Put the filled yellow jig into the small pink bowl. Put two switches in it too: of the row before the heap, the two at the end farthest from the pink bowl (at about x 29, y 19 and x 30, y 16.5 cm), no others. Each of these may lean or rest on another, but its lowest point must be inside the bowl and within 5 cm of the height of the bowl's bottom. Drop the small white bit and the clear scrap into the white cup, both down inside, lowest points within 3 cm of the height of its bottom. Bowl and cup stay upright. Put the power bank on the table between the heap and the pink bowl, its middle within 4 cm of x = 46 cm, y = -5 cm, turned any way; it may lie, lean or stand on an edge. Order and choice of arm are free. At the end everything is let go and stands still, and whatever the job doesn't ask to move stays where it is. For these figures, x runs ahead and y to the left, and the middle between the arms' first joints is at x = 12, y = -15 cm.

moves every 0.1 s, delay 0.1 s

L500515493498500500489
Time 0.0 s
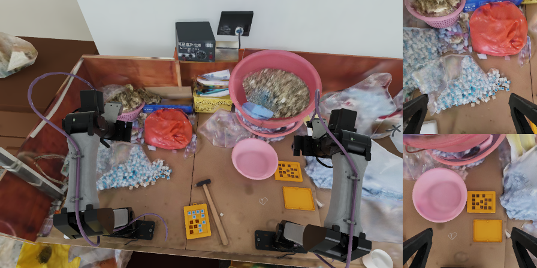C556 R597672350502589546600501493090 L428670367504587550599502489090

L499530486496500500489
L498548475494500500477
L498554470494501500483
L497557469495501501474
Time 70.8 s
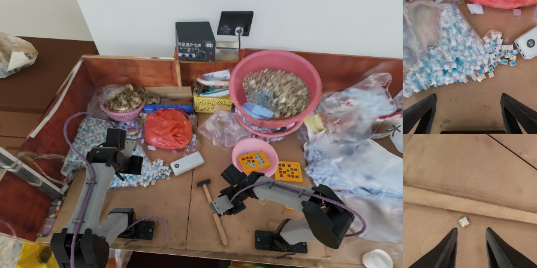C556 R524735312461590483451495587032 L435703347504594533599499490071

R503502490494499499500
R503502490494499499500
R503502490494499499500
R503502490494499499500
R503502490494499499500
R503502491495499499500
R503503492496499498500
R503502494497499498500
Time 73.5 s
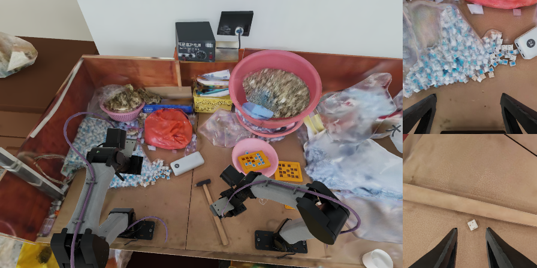C556 R525738309464590475447502585032 L435703347504594533599499490071

R497516502502493503500
R497512503503495503500
R498507503503498502500
R498504502
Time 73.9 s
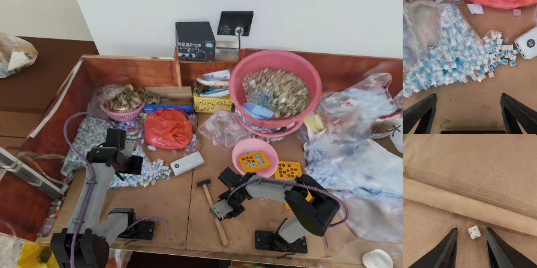C556 R525743309465590473442502581032 L435703347504594533599499490071

R499502502
R500502501
R501502501
R501502500
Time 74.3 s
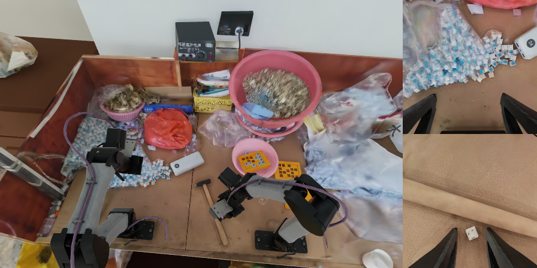C556 R524743309464590474442501581032 L435703347504594533599499490071

R501502500
R501502500
R501502500
R501502501
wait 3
R500501500501500500495
R500501500501500500495
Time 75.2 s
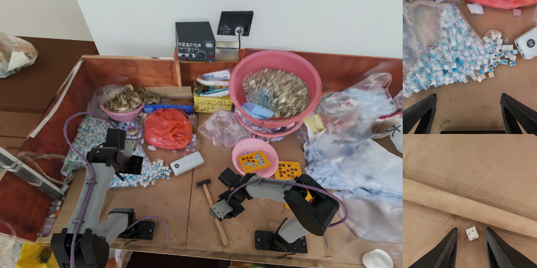C556 R524744309464590474442500581031 L435703347504594533599499490071

R500501501501500500495
R501501502501500500495
R501501502501500500495
R501501501501500500495
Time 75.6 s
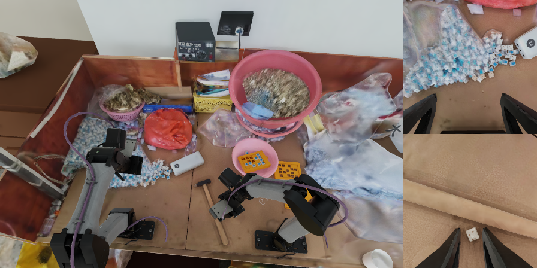C556 R524744309464589473441500581024 L435703347504594533599499490071

R501501501501500499495
R501501501501500499495
R501501502501500499495
R502501502501500499495
